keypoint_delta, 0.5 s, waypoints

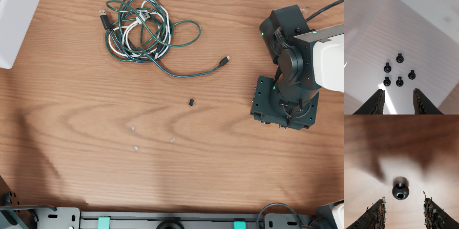R 178 653 212, 0 100 -1, 97 0 -25, 35. L -438 533 477, -10 96 26, 93 0 36, 28. Camera 685, -1 95 32, 100 1 0

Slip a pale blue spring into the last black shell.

R500500500496500501504500499 L547434406522506469516505496
